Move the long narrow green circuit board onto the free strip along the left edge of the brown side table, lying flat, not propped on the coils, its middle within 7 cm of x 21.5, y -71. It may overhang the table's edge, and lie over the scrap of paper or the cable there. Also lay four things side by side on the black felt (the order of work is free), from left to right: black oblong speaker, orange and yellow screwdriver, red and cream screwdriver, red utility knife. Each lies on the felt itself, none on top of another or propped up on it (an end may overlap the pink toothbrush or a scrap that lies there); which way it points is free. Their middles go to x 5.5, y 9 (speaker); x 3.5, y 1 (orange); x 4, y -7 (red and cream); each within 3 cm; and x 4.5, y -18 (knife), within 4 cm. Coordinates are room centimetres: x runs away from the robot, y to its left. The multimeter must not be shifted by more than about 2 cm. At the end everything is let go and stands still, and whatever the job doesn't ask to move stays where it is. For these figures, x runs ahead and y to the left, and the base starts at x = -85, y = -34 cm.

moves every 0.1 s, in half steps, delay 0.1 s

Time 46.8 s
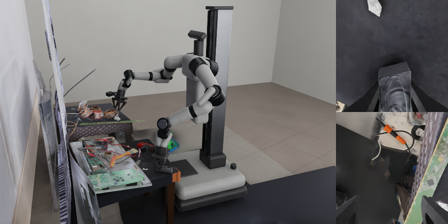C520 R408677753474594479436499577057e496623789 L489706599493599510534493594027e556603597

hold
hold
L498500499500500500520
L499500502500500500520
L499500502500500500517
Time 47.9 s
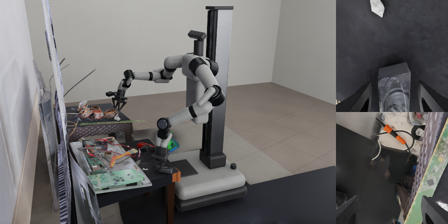C520 R408677753474594479436499577057e496623789 L488705600493599510534493594044e556602597

L486410486496512500500
L474400473489522502500
L446418478487538506500
L434442481485546507500
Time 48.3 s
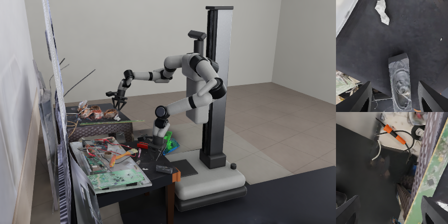C520 R408677753474594479436499577057e496623789 L483688597492599507545498589044e556594596

L426458487486550510500
L422462496490550509500
L423466490489550511500
L420466487489550513500
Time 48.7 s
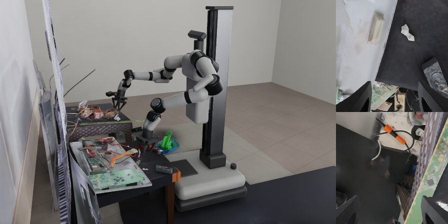C520 R408677753474594479436499577057e496623789 L469680594486599501573509567044e552590596

L424478491491550512500
L426486491491550512500
L425490489492550514500
L421492489496550516500
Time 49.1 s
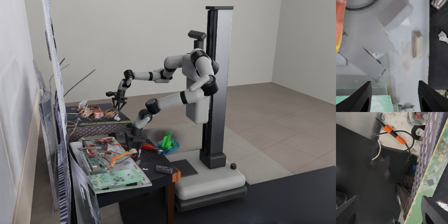C520 R408677753474594479436499577057e496623789 L453676592477597501591521535044e546591597

L427496489497544514500
L434502494498542512500
L452508501501534509500
L465508502502522507500
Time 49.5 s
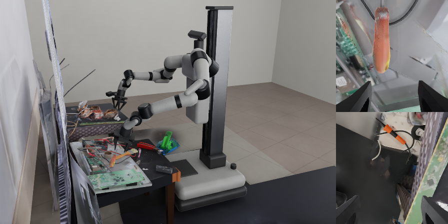C520 R408677753474594479436499577057e496623789 L438674589468594507595532504044e539597599

L484506503501510503500
L494502504
hold
hold
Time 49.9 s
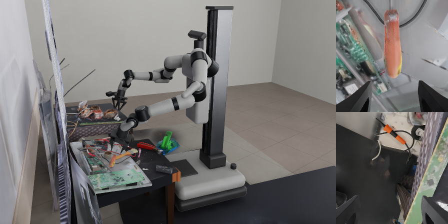C520 R408677753474594479436499577057e496623789 L434674589466594510594534498044e534600601

hold
L488522508
L479544516
L485538518
L489536517
L485532505
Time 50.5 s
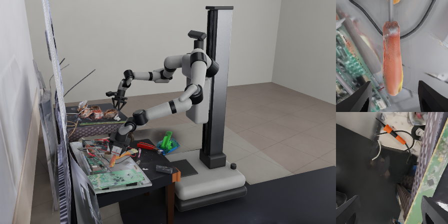C520 R408677753474594479436499577057e496623789 L432681591468594511594533497044e531604603

L484530502
L489522511
L492520510
L491516501
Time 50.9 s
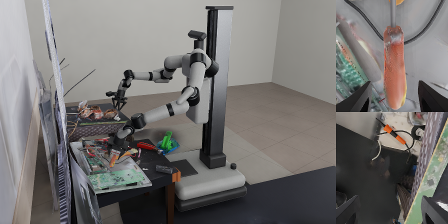C520 R408677753474594479436499577057e496623789 L430686592467594510594533497044e527607606

L491516501
L494516504
L494516504
L493514502
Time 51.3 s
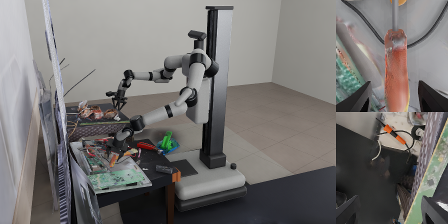C520 R408677753474594479436499577057e496623789 L428689592467594510594533497044e525608607

L493514502
L494508504
L499504504
hold
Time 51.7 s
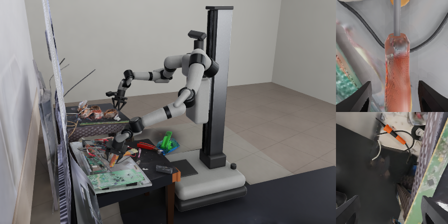C520 R408677753474594479436499577057e496623789 L427691592467594510594533497044e523610609

hold
hold
L501502498500500500460
L501502498500500500460
L501500498500500500470
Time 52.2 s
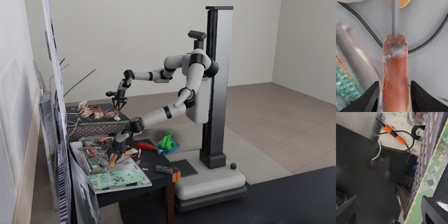C520 R408677753474594479436499577057e496623789 L427691593467594510594534497028e523610609

L501500498500500500475
L501500498500500500475
L501500498500500500475
L510468495
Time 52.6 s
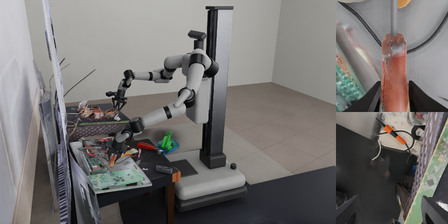C520 R408677753474594479436499577057e496623789 L427691593467594511594534497026e524609608

L521438495
L530430494498500499476
L534434485497498501476
L523462490498498499476
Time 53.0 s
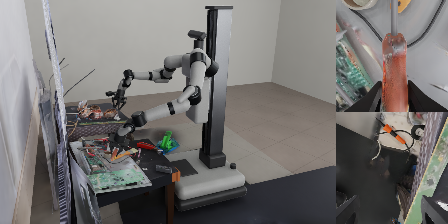C520 R408677753474594479436499577057e496623789 L431681594466593511594535496024e530605604

L512492496
L504502501
L502502505
L500500504
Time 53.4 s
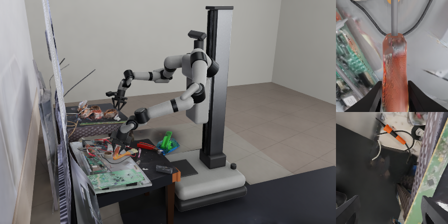C520 R408677753474594479436499577057e496623789 L433678592466593510594535497024e534601601

L500500504
L500500504
L499498504
hold
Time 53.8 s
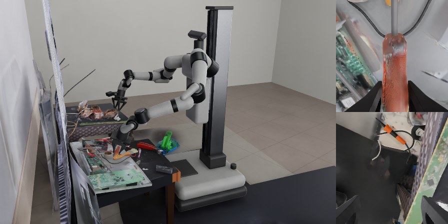C520 R408677753474594479436499577057e496623789 L434679592467594510594534497024e534601601

hold
hold
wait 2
L521502506500488496490
L544502514501476492490
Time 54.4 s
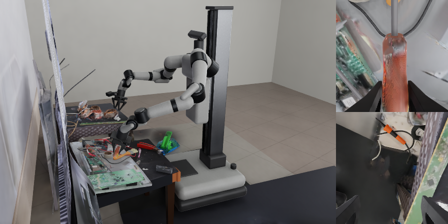C520 R408677753474594479436499577057e496623789 L434679592467594509594534499024e535601601

L572504525501464487490
L591504513499452485490
L600506519502450484490
L593504520504450484490
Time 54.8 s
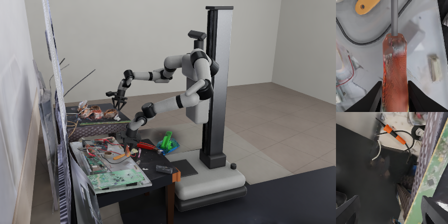C520 R408677753474594479436499577057e496623789 L449680599475597503594523526024e543596598

L590506522504450484490
L591512524505450487490
L593516527507450488490
L597524526510450485490
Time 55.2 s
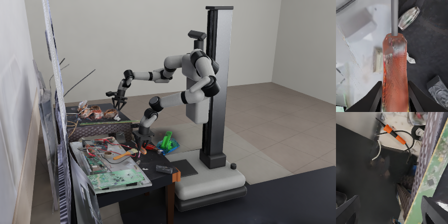C520 R408677753474594479436499577057e496623789 L467681605485599500579512560024e550592597

L595528526511450487490
L590526522510450491490
L593538525512450490490
L599550527513450488490
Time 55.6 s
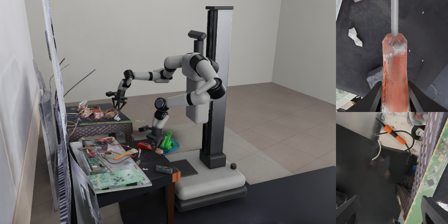C520 R408677753474594479436499577057e496623789 L485686612492599506553499585024e556595596

L565564514507470492490
L532572501501490496490
L502556494
L497538501e503536508
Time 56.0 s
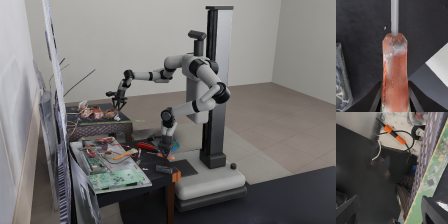C520 R408677753474594479436499577057e496623789 L497698614497600510535492593024e561600596

L496520500e505522504
L497508501
hold
hold
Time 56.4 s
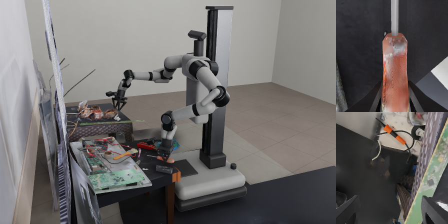C520 R408677753474594479436499577057e496623789 L497702615497599510535492593024e561604597

L497500497
L497500497
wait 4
R501500470500502500500 L500500500499500502517
R504502439500506500500 L500500500499500502517
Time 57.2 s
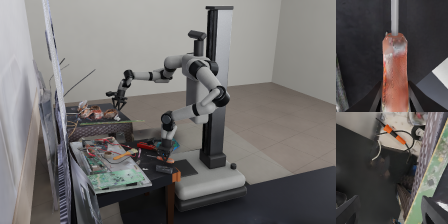C520 R408677753474594480436499577057e495624787 L497702615496599510535492593024e561604597

R505500391496510500500 L501500503500500500515
R504498371496514500500
R504496354495514502500 L502476494
R505494352495514502500 L502448494
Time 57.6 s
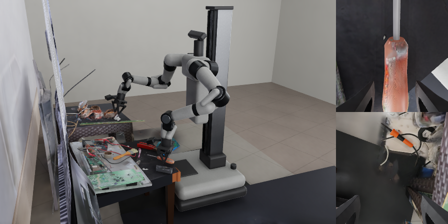C520 R410678734472595483443498582057e492633775 L496701616496599510536492593039e561603597

R503500362495514502500 L508420479497496501500
R504498403494508498500 L504444474
R509492403497510497500 L511436470
R504488399502516501500 L525426450497490501500
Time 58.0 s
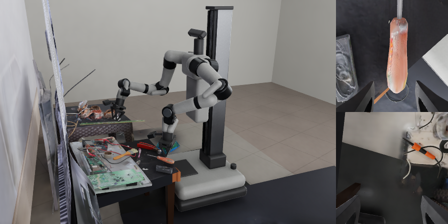C520 R411679711470594483449499586057e489638754 L498691612496599509534493594039e563593596

R518488353494516498500 L543420422495482502500
R522490346493514495500 L547430409491480501500
R514486354494514498500 L551444416490480498500
R511490363494514500500 L536460439494486500500
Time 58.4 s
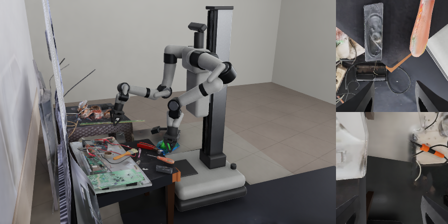C520 R412680689469594489461498592057e494635728 L504679600493600506525496597039e567574595

R515496369494512498500 L524470453496490500500
R514496401496508499500 L517486477498494499500
R509492424496506499500 L508494495
R503494463 L503498503
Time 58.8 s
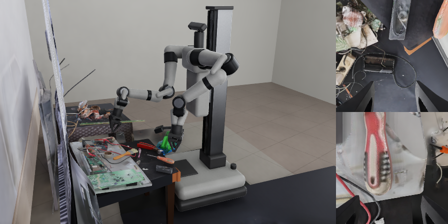C520 R414680667468594490468499595057e497630706 L508674591492600501519501598039e569565596

R504498484 L503498503
L503498503
L503498503
hold
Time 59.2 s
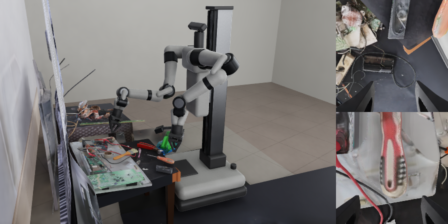C520 R415679663468594489469501595057e497628702 L509674592492600501519500598039e569565596

hold
hold
hold
hold
